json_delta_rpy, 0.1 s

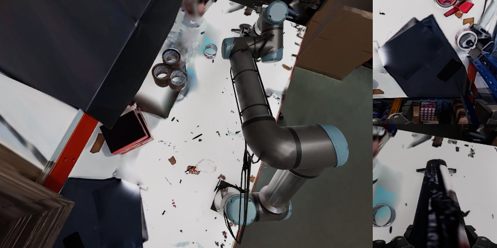R 210 -948 240, 8 -36 -93, -98 -21 0, 75. L 379 235 428, 47 0 -88, 1 100 1, 87. Camera 259 -230 1079, 9 -22 -97, -92 -39 0

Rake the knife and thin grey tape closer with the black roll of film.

{"right": {"position": {"x": -1.0, "y": 5.7, "z": 2.0}, "rotation": {"roll": 0.6, "pitch": 0.1, "yaw": 0.0}, "grip": 0.40}}
